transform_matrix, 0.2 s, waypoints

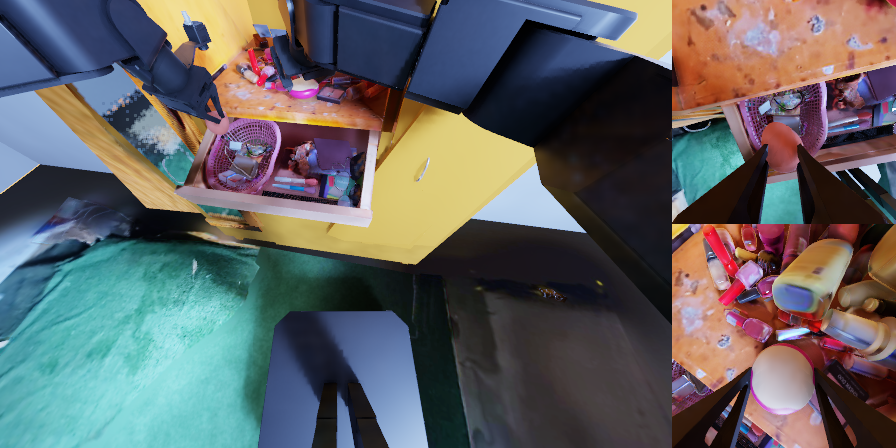R 718 101 33, 55 22 -80, 43 -90 4, 68. L 608 279 16, 36 -12 -93, -37 -93 -3, 28. Base. Camera 217 26 247, 50 0 -87, 0 -100 0
right matrix: 0.719 0.425 0.550 0.718 0.364 -0.904 0.223 0.101 0.592 0.040 -0.805 0.033; gripper: 0.068
left matrix: 0.857 -0.370 0.358 0.608 -0.352 -0.929 -0.117 0.279 0.376 -0.025 -0.926 0.016; gripper: 0.028
base: 0.000 0.000 0.000

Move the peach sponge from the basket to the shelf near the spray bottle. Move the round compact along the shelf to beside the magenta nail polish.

right matrix: 0.718 0.432 0.546 0.710 0.369 -0.901 0.227 0.110 0.590 0.039 -0.807 0.033; gripper: 0.027
left matrix: 0.870 -0.326 0.370 0.614 -0.326 -0.943 -0.064 0.280 0.370 -0.065 -0.927 0.047; gripper: 0.018
